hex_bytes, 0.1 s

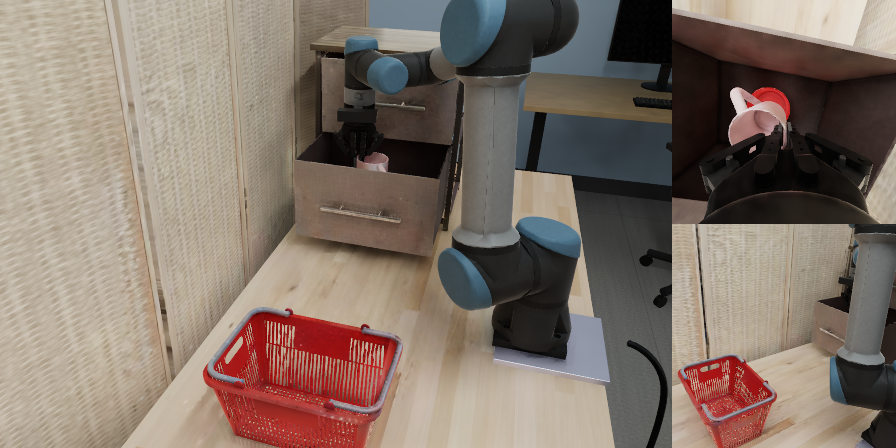R 57 539 1358, -1 100 1, -99 -1 11, 5. Camera 752, 0 46 89, 100 0 0

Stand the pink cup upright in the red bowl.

8037FF7F3800800800FFF
